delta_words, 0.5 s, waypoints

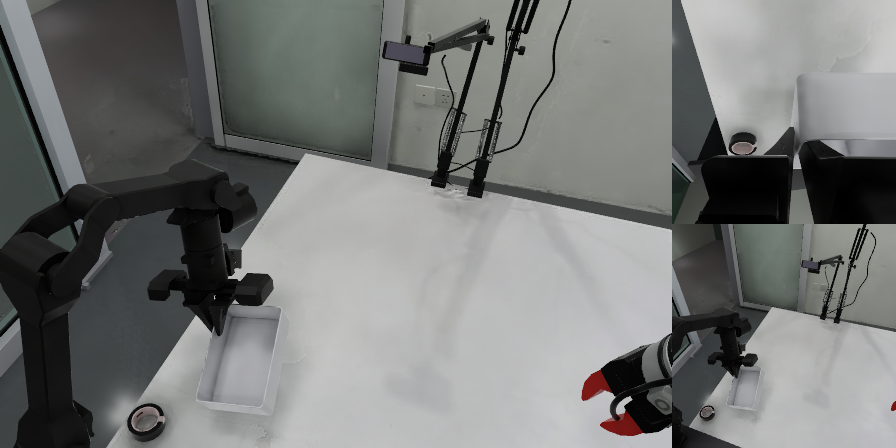R -170 702 555, 9 93 -35, 97 -17 -19, 1. Camera 809, 2 65 76, 100 -3 0

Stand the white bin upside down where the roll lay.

R right 55 up 37 away 14 tipaway 27 cw 12 tipright 19 close 1
